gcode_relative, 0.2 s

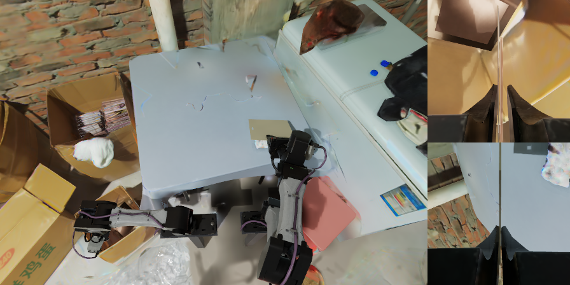R 277 -171 852, 83 -5 -55, -55 5 -84, 2. L 94 620 343, 7 31 -95, 19 93 32, 10. Camera -160 48 1639, 48 -1 -88, -5 -100 -2

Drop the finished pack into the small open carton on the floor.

T1 G91 G1 X6.8 Y2.9 Z-2.3 A0.0 B-0.1 C0.4 S0.0
T2 G91 G1 X0.0 Y0.0 Z0.0 A0.0 B0.0 C0.0 S49.1
